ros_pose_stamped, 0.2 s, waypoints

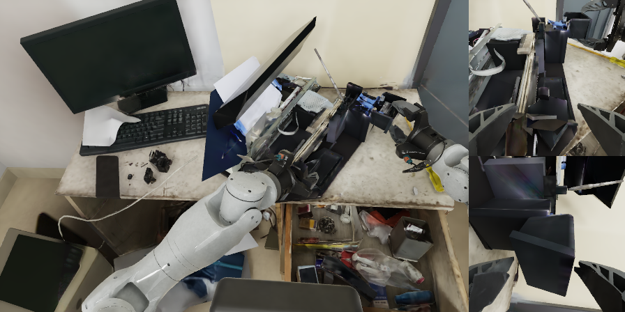R 665 -270 126, 86 50 -14, 12 6 99, 76. L 494 -20 121, 70 -47 -54, -56 -83 -1, 73. Camera -2 -9 863, 57 18 -80, 11 -98 -14
right_pose: {position: {x: 0.6646, y: -0.2703, z: 0.1263}, orientation: {x: 0.379, y: 0.652, z: 0.570, w: 0.326}}
right_gripper: {position: 0.0765}
left_pose: {position: {x: 0.4943, y: -0.0201, z: 0.1207}, orientation: {x: 0.839, y: -0.260, z: 0.458, w: 0.138}}
left_gripper: {position: 0.0729}

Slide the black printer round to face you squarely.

right_pose: {position: {x: 0.6773, y: -0.2630, z: 0.1243}, orientation: {x: 0.380, y: 0.653, z: 0.569, w: 0.326}}
right_gripper: {position: 0.0730}
left_pose: {position: {x: 0.5038, y: -0.0279, z: 0.1126}, orientation: {x: 0.840, y: -0.260, z: 0.455, w: 0.139}}
left_gripper: {position: 0.0618}
